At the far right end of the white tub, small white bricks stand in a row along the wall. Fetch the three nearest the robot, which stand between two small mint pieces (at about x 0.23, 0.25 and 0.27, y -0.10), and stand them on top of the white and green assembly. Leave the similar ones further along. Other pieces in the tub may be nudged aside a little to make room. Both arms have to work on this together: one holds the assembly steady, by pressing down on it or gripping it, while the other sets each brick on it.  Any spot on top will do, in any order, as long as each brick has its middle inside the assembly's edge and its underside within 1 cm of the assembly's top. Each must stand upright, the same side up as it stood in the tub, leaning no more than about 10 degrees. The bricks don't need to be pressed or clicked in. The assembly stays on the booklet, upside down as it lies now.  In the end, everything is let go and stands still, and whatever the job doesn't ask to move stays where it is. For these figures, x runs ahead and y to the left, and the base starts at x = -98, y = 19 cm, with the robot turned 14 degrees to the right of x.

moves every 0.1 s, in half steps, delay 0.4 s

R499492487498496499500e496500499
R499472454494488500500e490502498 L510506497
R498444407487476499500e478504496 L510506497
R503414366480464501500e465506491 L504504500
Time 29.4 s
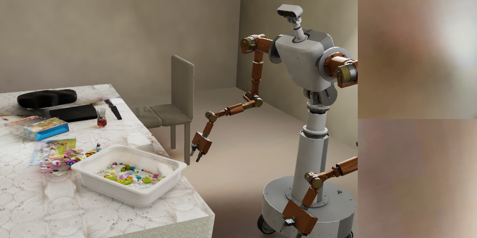C520 R525771819459590484462499593084e629688866 L626777622459590485464499593084e731682658 E500538

R517386337475454503500e458506488 L503502499
R541362323473442504500e450506485 L503502499
R566342320470432505500e445506483
R596332331470424510500e441504481
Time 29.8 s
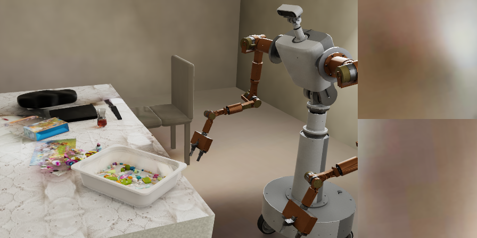C520 R524762804462588472450506586084e625688865 L625777623459590485465499593084e731682658 E500538

R621330356471420514500e440502483
R640338389472420517500e442500484
R645356426476424518500e448498486
R642380457480430518500e452498486
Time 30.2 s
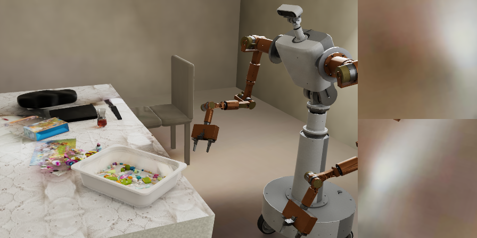C520 R535730765480576439416518551084e615690861 L625777623459590485465499594084e731682658 E500538

R623406482483440517500e461496489
R593436498488454515500e471496493
R554468506494474509500e484498498
R521492506499490502500e495500502
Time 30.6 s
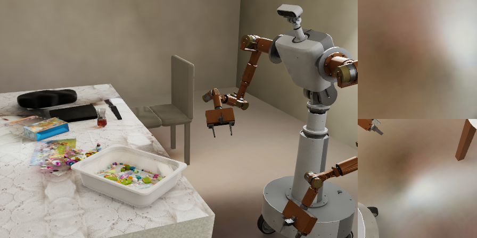C520 R565696742514561422401510491084e603690857 L626777623459590485465499593084e731682658 E500538

R507502505
R503504503
R502506505
R502504505
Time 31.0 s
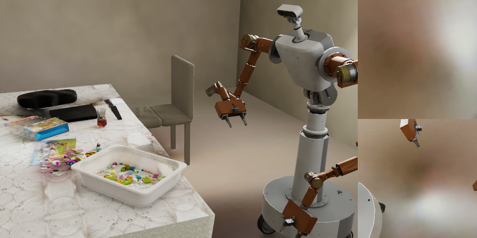C520 R582683740530556423407499463084e597689855 L626777623459590485464499593084e731682658 E500538

hold
L497498503e498500499
L483494506499506502500e493504497
L464490514499512502500e484506492
L447484520500516504500e475510486
L430476526500522506500e468512483
L419468533497526507500e459514478
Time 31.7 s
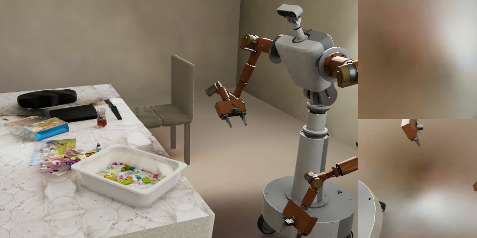C520 R582683741531557424408499462084e597689855 L625777623459590485465499594084e731682658 E500538

L405460540496530509500e452514475
L396454545496534509500e443516471
L390446551494540510500e435514468
L386438561493544512500e430512466
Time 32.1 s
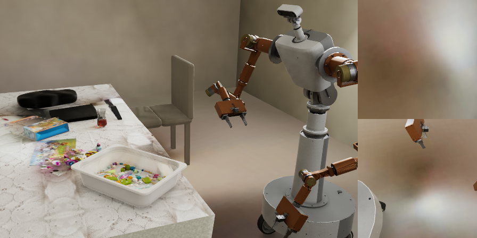C520 R582684741531557424408499462084e597689855 L614774628455589491479499598084e725684655 E500538

L386430565490546513500e424510464
L388424568488552515500e418506462
L389418575485554516500e412502461
L397412578483556517500e408498460
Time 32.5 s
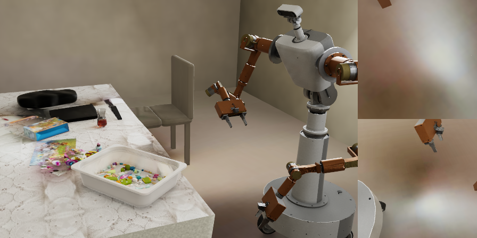C520 R582684741531557424408499462084e597689855 L591763639447585502507503600084e712687648 E500538

L407408579480560518500e407492459
L415406579480560518500e403486458
L424408578477562519500e401480457
L435408578473564519500e400472459
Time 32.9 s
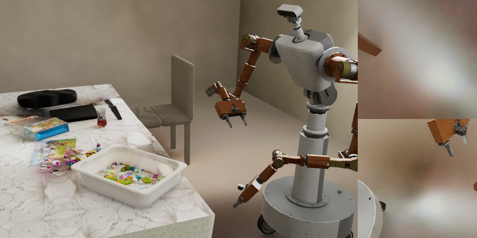C520 R582684741531557424408499462084e597689855 L568747655442580516545515588084e695688640 E500538

L448412572471566519500e400466459
L458414567470566521500e403460458
L468420559469564520500e405452458
L478428550465566518500e406446461
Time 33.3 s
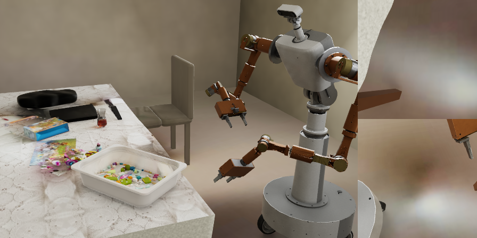C520 R582684741531557424408499462084e597689855 L551727673442576531576537553084e674685631 E500538

L486434542465566518500e410440462
L494440532466564517500e416436463
L500448522464562516500e421432465
L503454510464560514500e427430467
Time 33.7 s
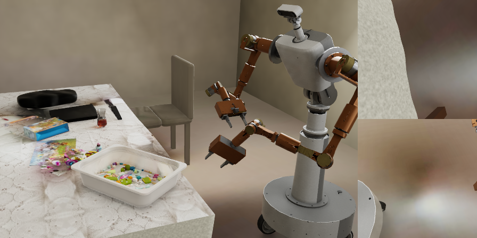C520 R582684741531557424408499462084e597689855 L543710687450576540583555499084e653676622 E500538

L506458502465560512500e433426467
L510462491466556510500e439424470
L511466483467554508500e447424471
L512468475467552507500e453424473
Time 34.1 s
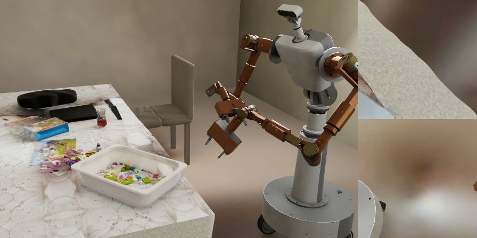C520 R582684741531557424408499462084e597689855 L543698694461582541562557446084e636662614 E500538

L514470469470550505500e458426475
L514472465471546502500e464428477
L513474460472542500500e469430481
L512474459477540499500e475434482
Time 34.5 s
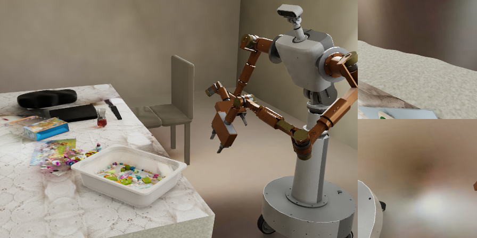C520 R582684741531557424408499462084e597689855 L546691692471590533526541412084e623646608 E500538

L512476458479536498500e479438481
L514478458480532496500e482442485
L513480462482528497500e485448488
L509480465484524496500e489454489
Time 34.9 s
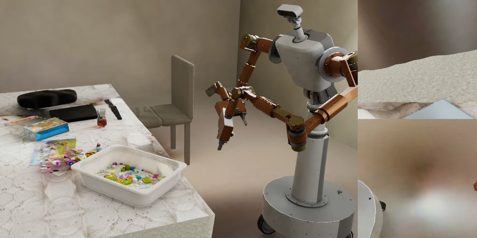C520 R582684741531557424408499462084e597689855 L550686684480595522492521402084e616631603 E500538

L509482467487520495500e493460491
L508486473491516496500e495468490
L506490479492514499500e497474492
L506492485494510498500e498482495
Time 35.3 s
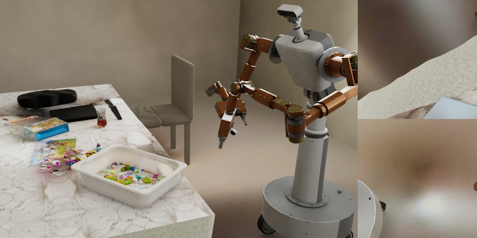C520 R582684741531557424408499462084e597689855 L553681676486598512469507405084e612619600 E500538

L503494493e499490497
Le500498500
hold
hold
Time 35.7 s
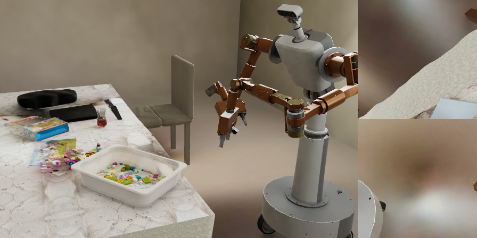C520 R582684741531557424408499462084e597689855 L555679671490599506458501409084e611613598 E500538

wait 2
B505500498
B510500498
B514500498
B518500498
B518500497
B519500497
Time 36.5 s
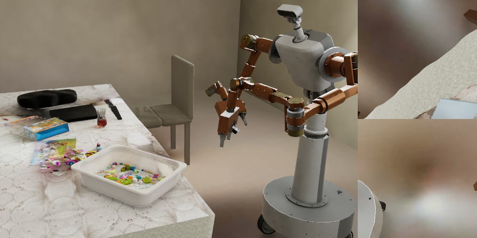C520 R582684741531557424408499462084e596689855 L555678670490599505457501410084e611611598 E500538

B519500497
B519500497
B519500497
B519500498
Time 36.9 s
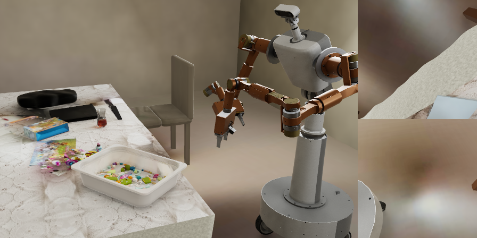C520 R578684739531557424407499462084e593689854 L551678669490599506456501410084e606611596 E500538

B519500498
B519499497
B518499497
B518499497
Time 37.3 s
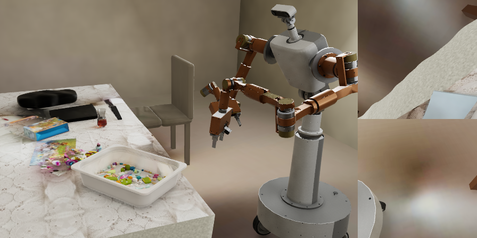C520 R573684738530557424407499463084e589689852 L545678668490599506456501410084e601611595 E500538

B518499497
B519499497
B519499498
B519499497
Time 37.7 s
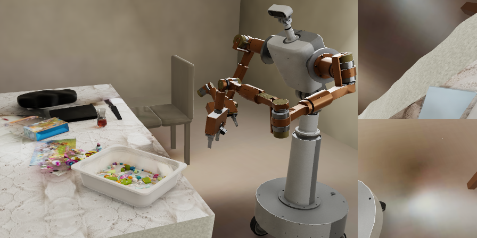C520 R568684737530557423407499463084e585689851 L540678667490599506455501410084e595611594 E500538

B519499497
B519499497
B519499498
B519499498
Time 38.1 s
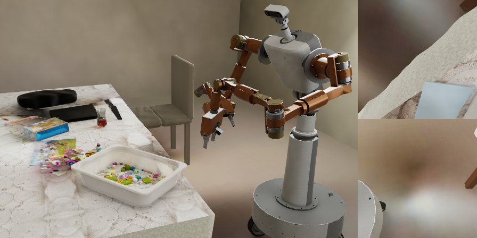C520 R564684736530557423407499464084e581689850 L535678666490599506455501411084e590611593 E500538

B519499497
B518499497
B518499497
B518499497
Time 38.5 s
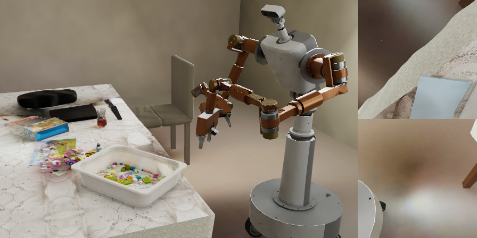C520 R559684735529557423407499464084e576689849 L530678665490599506455501411084e585611591 E500538

B519499497
B519499498
B519499498
B519499497
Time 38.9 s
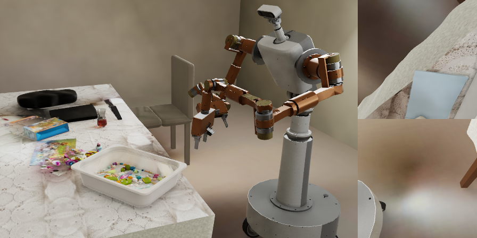C520 R554684734529557423407499465084e572689848 L525678664490599506454501411084e579611590 E500538

B519499497
B519499497
B519499497
B519499497
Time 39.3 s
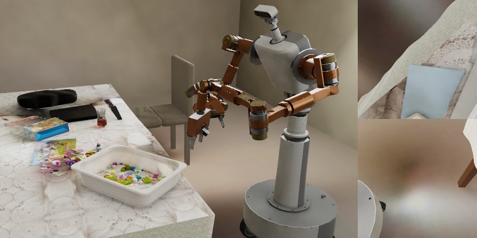C520 R549684733528557423406499465084e568689847 L520678663490599506454501411084e574611589 E500538

B518499498
B518499498
B518499497
B519499497
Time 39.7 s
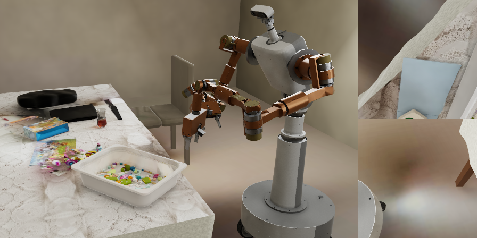C520 R545684732528557423406499465084e564689846 L515678662491599506453501412084e568611588 E500538

B519499497
B519499497
B519499497
B519499498
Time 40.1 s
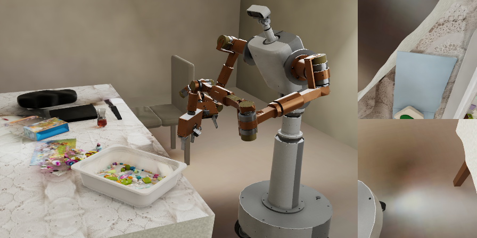C520 R540684731528557423406499466084e560689844 L510678662491599506453501412084e563611587 E500538

B519499498
B519499497
B519499497
B518499497
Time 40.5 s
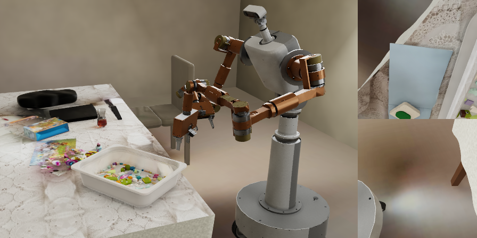C520 R535684730527557422406499466084e556689843 L505678661491599506452501412084e557611586 E500538

B518499497
B518499497
B519499498
B519499498
